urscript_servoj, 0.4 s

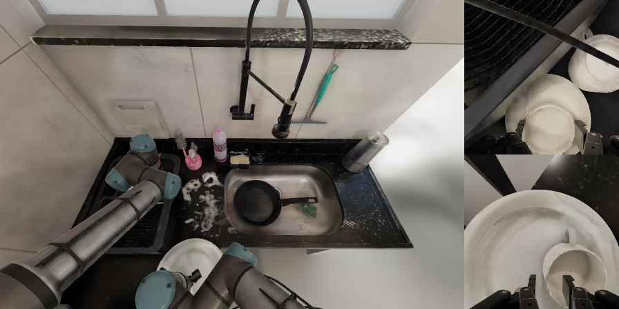R joints 142 -90 124 -124 -89 17, 154 111 104, -2 0 -100, -57 82 1, 35. L joints 72 -74 107 -117 -84 -333, 544 304 89, -5 14 -99, 71 71 6, 59. Camera 190 -42 866, 57 -1 -82, 0 -100 1
servoj([2.4755, -1.5708, 2.1644, -2.1565, -1.5567, 0.2995]) # right
rq_move(153) # right
servoj([1.2622, -1.2937, 1.8666, -2.0498, -1.4600, -5.8109]) # left
rq_move(82) # left

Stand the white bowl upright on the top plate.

servoj([2.3982, -1.5657, 2.0577, -2.0675, -1.5520, 0.2244]) # right
servoj([1.2680, -1.3344, 1.7605, -1.9013, -1.4594, -5.8051]) # left
rq_move(198) # left
